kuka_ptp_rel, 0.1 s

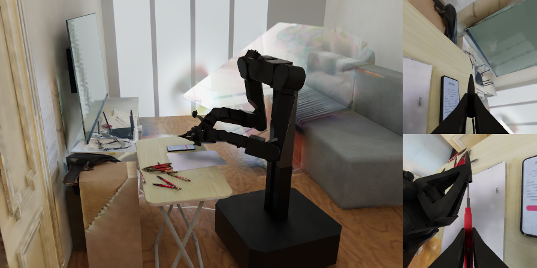R joints 12 3 6 -120 -40 -11 53, 347 -106 103, 71 49 -50, 9 -77 -64, 9. L joints 12 -3 -37 92 72 15 -17, 439 -92 111, 68 -71 -18, -20 -42 89, 9. Camera 988 1685 803, -32 -88 -34, -94 34 0

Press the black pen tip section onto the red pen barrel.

R: GRIP(0.0)
L: PTP_REL {A1 0.05, A2 0.02, A3 -0.03, A4 0.01, A5 -0.04, A6 0.09, A7 0.02}
L: GRIP(0.0)
